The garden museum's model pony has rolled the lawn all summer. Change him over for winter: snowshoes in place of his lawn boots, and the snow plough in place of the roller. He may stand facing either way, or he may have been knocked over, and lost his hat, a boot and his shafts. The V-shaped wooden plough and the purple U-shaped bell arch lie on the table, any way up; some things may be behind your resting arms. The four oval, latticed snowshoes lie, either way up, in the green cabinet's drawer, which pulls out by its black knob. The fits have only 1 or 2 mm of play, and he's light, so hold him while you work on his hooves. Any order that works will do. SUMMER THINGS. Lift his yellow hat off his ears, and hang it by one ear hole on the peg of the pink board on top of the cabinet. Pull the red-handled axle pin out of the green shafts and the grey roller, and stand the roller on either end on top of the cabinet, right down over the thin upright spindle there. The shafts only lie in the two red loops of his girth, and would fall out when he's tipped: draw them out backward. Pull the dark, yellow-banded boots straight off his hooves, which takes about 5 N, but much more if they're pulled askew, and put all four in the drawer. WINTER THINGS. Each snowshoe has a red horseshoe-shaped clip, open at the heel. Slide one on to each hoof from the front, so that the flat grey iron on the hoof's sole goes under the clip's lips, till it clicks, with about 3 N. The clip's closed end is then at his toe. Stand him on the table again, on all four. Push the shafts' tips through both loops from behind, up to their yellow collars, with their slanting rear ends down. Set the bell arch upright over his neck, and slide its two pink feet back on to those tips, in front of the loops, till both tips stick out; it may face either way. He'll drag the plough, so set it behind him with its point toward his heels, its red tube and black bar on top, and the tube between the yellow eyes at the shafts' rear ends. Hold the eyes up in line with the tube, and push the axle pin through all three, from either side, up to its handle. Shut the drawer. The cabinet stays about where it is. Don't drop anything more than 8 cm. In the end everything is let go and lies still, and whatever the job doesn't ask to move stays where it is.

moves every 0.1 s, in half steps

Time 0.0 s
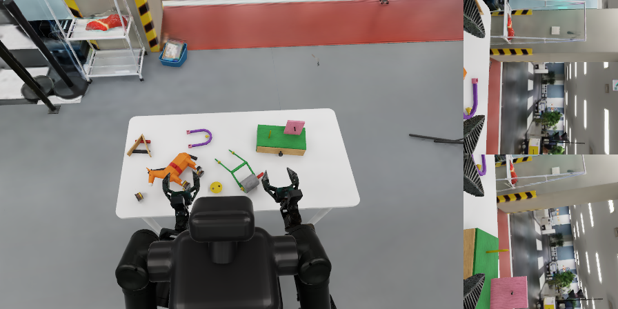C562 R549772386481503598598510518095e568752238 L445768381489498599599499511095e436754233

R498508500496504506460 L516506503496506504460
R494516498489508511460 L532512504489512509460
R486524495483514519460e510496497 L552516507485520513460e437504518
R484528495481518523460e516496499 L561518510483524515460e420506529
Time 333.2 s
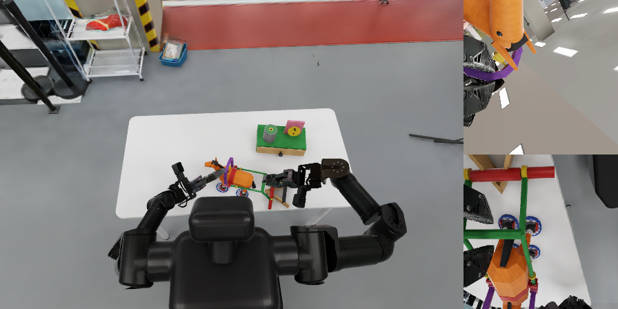C562 R538791371429569516432428512030e619719297 L495763373585452523474426438013e411759286

R494508502
R494506500
R498504500
R500502500500500500470
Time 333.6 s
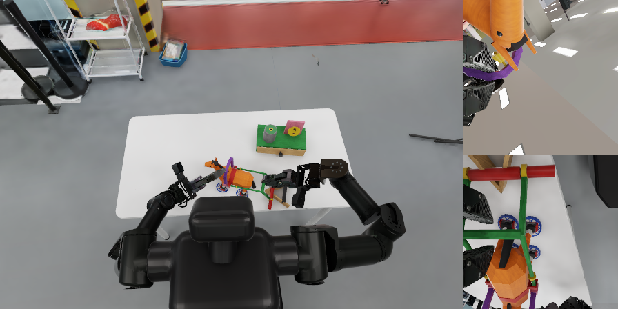C562 R537792371429569516432428512027e618719297 L495763373585452523474426438013e411759286

R498502500500500500470
R498502500498500500478
R498502500498500500488
R500502500500500500488
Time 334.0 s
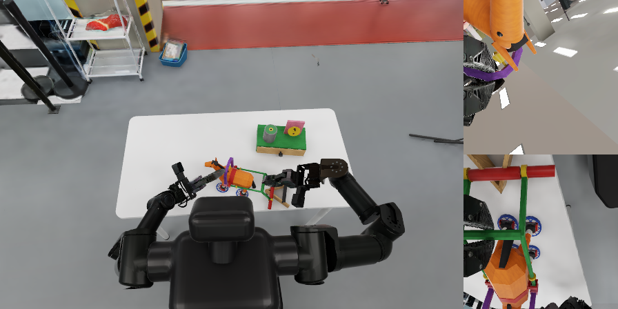C562 R537792371429569516432428513014e618720297 L495763373585452523474426438013e411759286

R500502498500500500488
hold
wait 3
L498500498502498500490
L498502498502496500490
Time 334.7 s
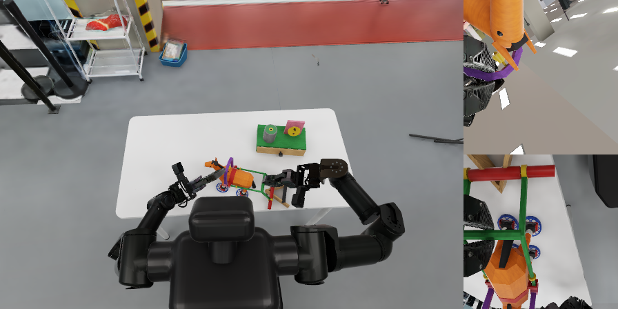C562 R537792371429569516432428513014e618720297 L495763372585452523475426438013e411759285

R498500500 L498502498502492500490
R494500502 L498502498502490500490
R490500503 L496502496504490500490
R486500503 L496500496504490500490
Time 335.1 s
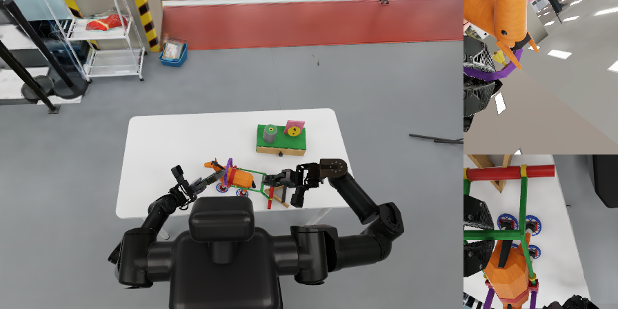C562 R536792371430569516432428513014e618720297 L495763372584452526478427435013e412760282

R484500503 L496500498502492500490
R484500503
R488500501
R492500501
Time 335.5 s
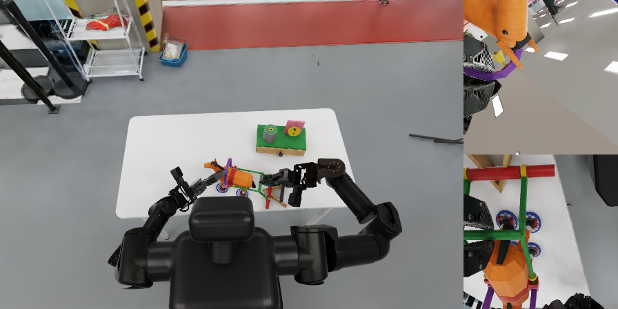C562 R534792372430569516432428513014e617721298 L495763371583452529480427434013e412760280

R496500502
hold
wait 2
R496500500 L498500502
R494500500 L496500502
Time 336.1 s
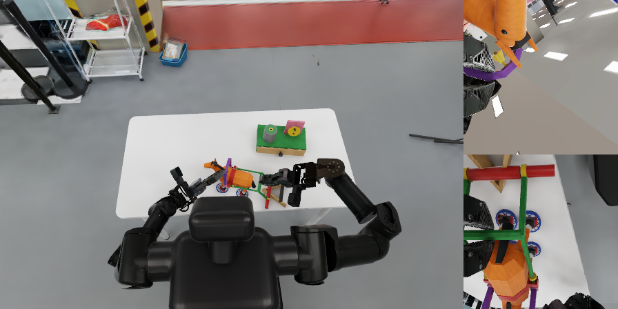C562 R533792372429569516432428513014e617722298 L495763371583452529481427434013e412760280

R490500497500504500490 L496500502498502500490
R488500497 L496502502
R488500495
R490500497500502500490
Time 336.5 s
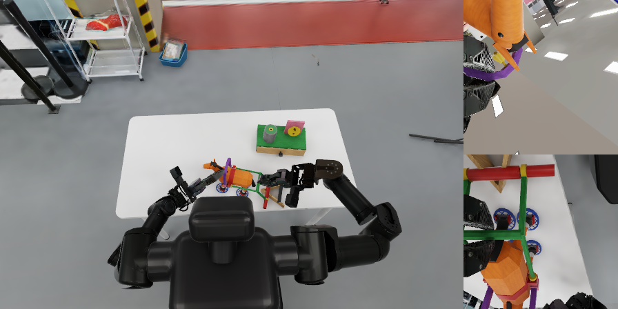C562 R531792372430569517432428514014e617722297 L494763372583452529480427435013e411760280

R490500497
R494500496
R496500498
hold
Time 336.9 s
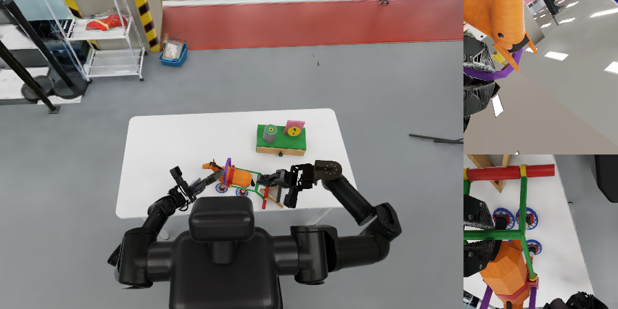C562 R530792372430569518432428515014e617722297 L494763372583452529480427435013e411760280

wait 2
L502500498
L504500498
L504500498500500500514
L504500498500500500513
L504500500500500500511
L502500500500500500505
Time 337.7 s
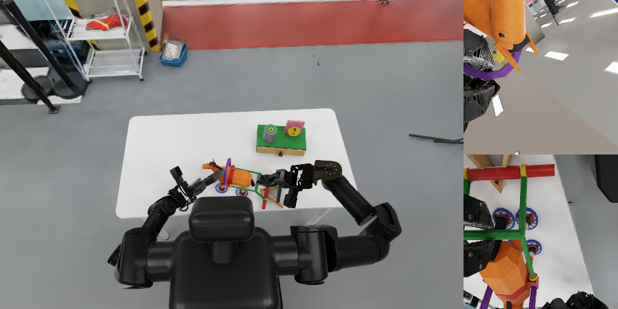C562 R530792372430569518432428515014e617722297 L494763372583452528480427435024e412760281

hold
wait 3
R500500498500502500518
R500500498500502500518
R502498500500500500516
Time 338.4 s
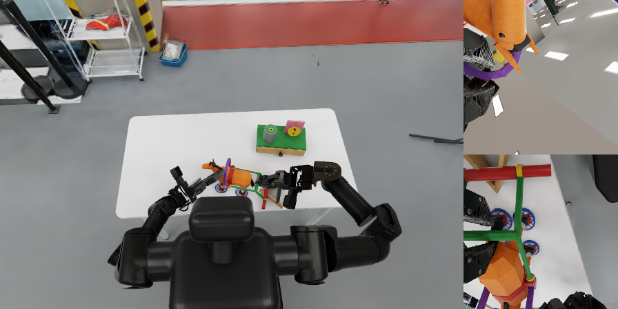C562 R530793371430569517432428515027e617722296 L494763372583452529480427435025e412760281

R503496508502502500507
R504498506
hold
hold
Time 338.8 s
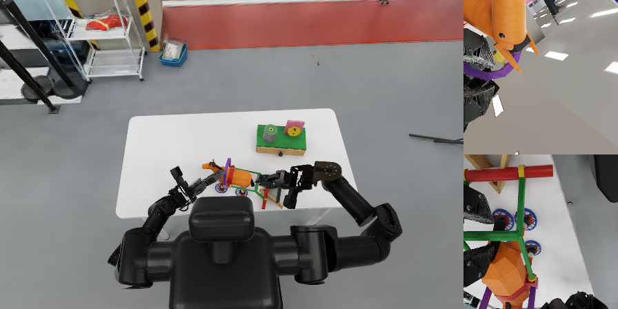C562 R530793371430569518433428515030e617722296 L494763372583452529480427435025e411760280

hold
L488500495
L476500493
R512488499 L451502485
R522476495 L437502480
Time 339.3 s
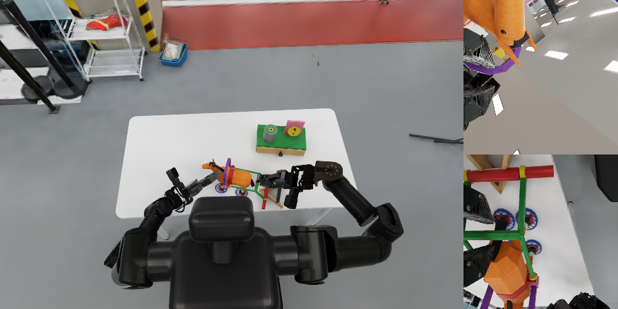C562 R531791371430569519433428515030e618720296 L488763369583452528480427435025e408759279

R518482497 L455504487
R520480493 L467502490
R525474490 L467500488
R530472494 L463502488
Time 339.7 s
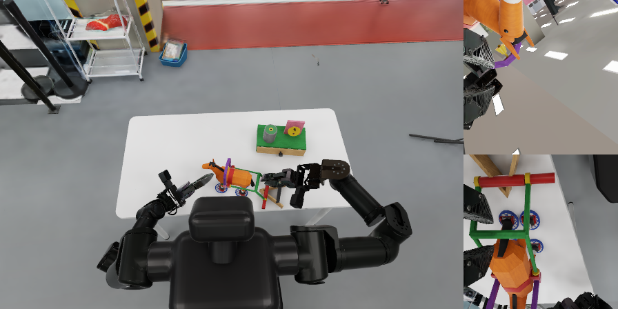C562 R536786370430569519433428515030e621715294 L481764367583452528480427435025e404757276

R525478492 L471500490
R516484493 L478500493
R514486495 L482500495
R510488495 L484500495
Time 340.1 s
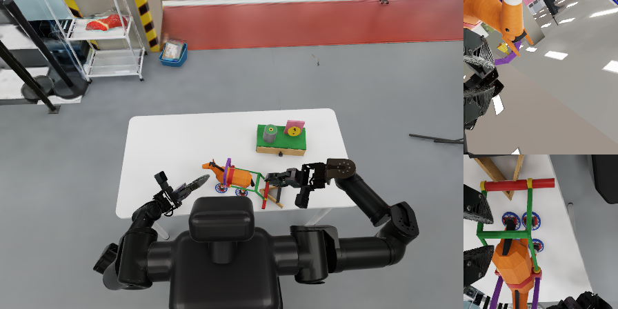C562 R540783369430569519433428515030e623710293 L477764366583452528480427435025e402756275

R510490497 L486500495
R508490495 L486500497
R510490497 L486498497
R510490497 L486500497
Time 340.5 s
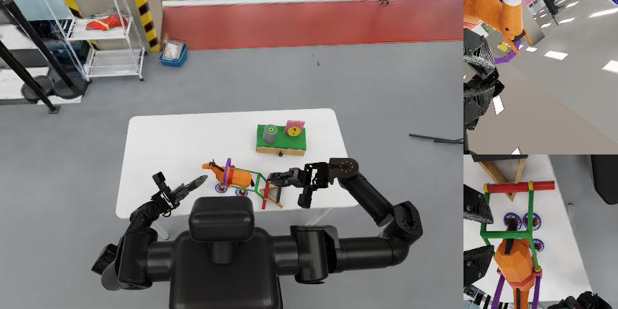C562 R542781369430569519433428515030e624707292 L475764365583452528480427435025e401755274

R506494496 L490500497
L494500500
hold
hold
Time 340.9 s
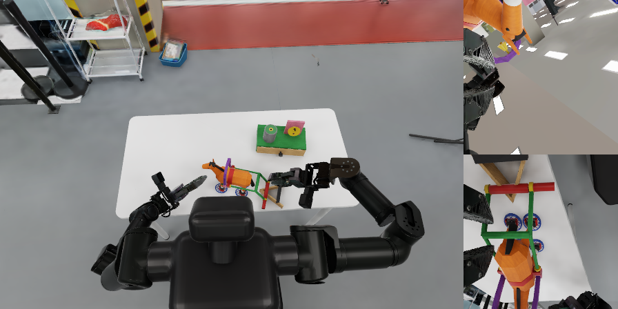C562 R542780368430569519433428515030e624706292 L475764365583452528480427435025e401755274

hold
hold
hold
hold
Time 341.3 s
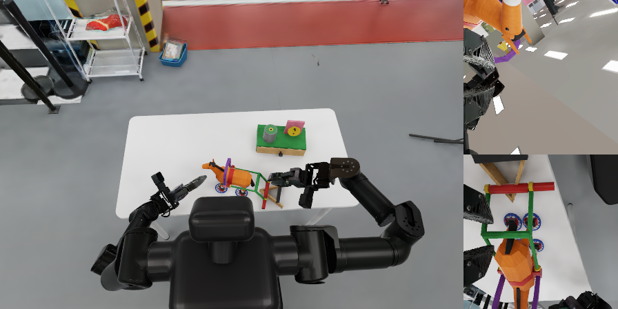C562 R542780368430569519433428515030e624706292 L475764365583452528480427435025e400755274

hold
hold
hold
hold
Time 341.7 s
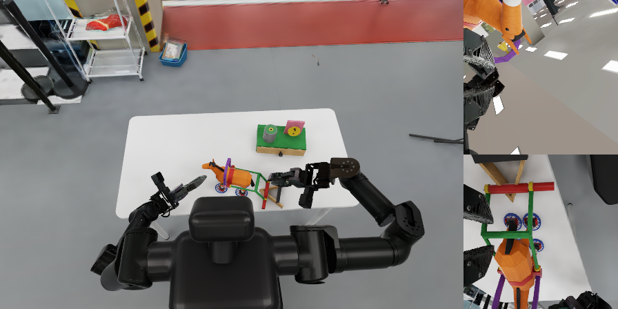C562 R542780368430569519433428515030e624706292 L474764365583452528480427435025e400755274

hold
hold
hold
hold
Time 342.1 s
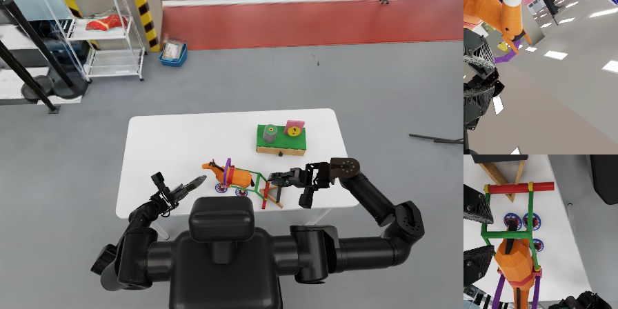C562 R542780368430569519433428515030e624706292 L474764365583452528480427435025e400755274

done
